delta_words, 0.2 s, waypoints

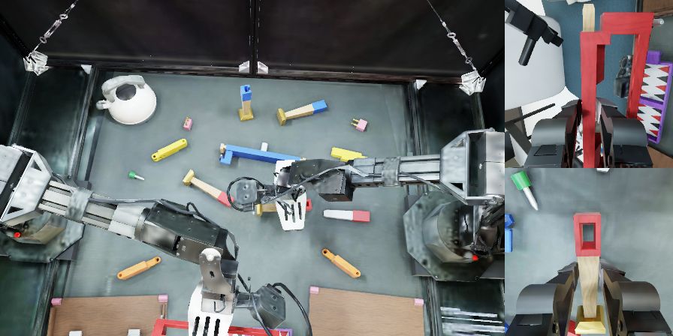R 93 886 230, -4 100 0, 6 0 -100, 19. L -70 702 -63, -9 73 -67, 5 68 73, 14. Camera 924, 1 94 35, 100 -1 0

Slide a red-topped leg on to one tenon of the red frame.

R left 6 up 12 away 2 tipleft 1 close 19 L right 2 down 10 away 14 tipaway 4 cw 15 tipright 12 close 14
